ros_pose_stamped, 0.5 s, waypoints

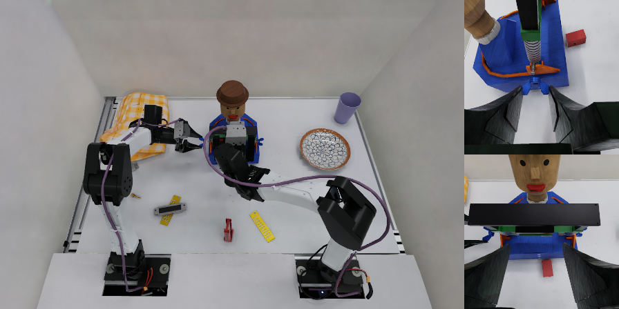R 370 0 187, 97 3 -23, 3 -100 -1, 75. L 435 129 105, 11 -95 -28, -96 -3 -28, 39. Camera -139 -17 935, 53 2 -85, 1 -100 -2
right_pose: {position: {x: 0.3698, y: -0.0004, z: 0.1872}, orientation: {x: -0.785, y: -0.009, z: -0.619, w: 0.014}}
right_gripper: {position: 0.0751}
left_pose: {position: {x: 0.4349, y: 0.1291, z: 0.1054}, orientation: {x: 0.510, y: -0.615, z: 0.503, w: 0.330}}
left_gripper: {position: 0.0387}

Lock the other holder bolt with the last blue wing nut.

right_pose: {position: {x: 0.3699, y: -0.0002, z: 0.1873}, orientation: {x: -0.785, y: -0.009, z: -0.619, w: 0.014}}
right_gripper: {position: 0.0763}
left_pose: {position: {x: 0.4404, y: 0.1211, z: 0.1046}, orientation: {x: 0.510, y: -0.617, z: 0.502, w: 0.326}}
left_gripper: {position: 0.0000}
